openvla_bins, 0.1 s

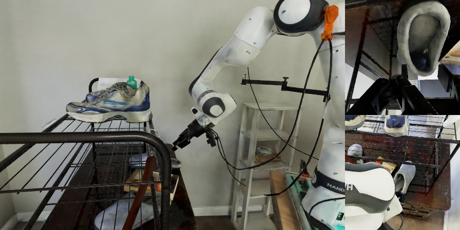R 11 151 927, -72 64 27, -10 29 -95, 49. Camera 512, 5 -96 -27

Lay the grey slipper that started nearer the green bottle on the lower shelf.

129 129 131 129 128 130 140
